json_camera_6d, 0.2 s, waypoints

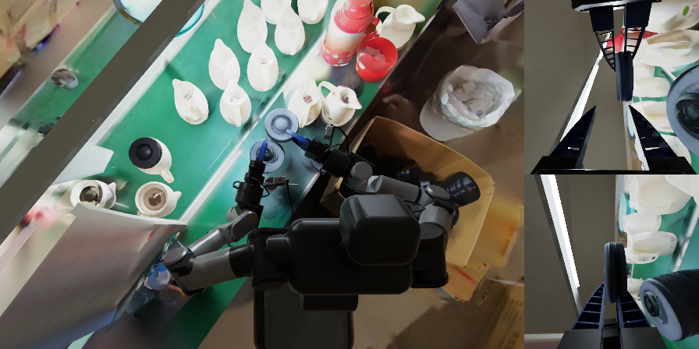R 97 -147 1234, -82 -56 12, 3 18 98, 18. L 9 -109 1211, 29 -95 13, 1 14 99, 59. Camera 1509, 1 -16 -99
{"right": {"position": [0.097, -0.147, 1.234], "rotation": [0.575, -0.807, 0.132, 0.025, 0.179, 0.984], "gripper": 0.018}, "left": {"position": [0.009, -0.109, 1.211], "rotation": [0.957, 0.286, -0.046, 0.007, 0.137, 0.991], "gripper": 0.059}}

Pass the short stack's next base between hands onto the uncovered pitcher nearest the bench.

{"right": {"position": [0.073, -0.160, 1.220], "rotation": [0.524, -0.844, 0.116, 0.004, 0.139, 0.990], "gripper": 0.000}, "left": {"position": [0.009, -0.109, 1.211], "rotation": [0.957, 0.286, -0.046, 0.006, 0.137, 0.991], "gripper": 0.060}}
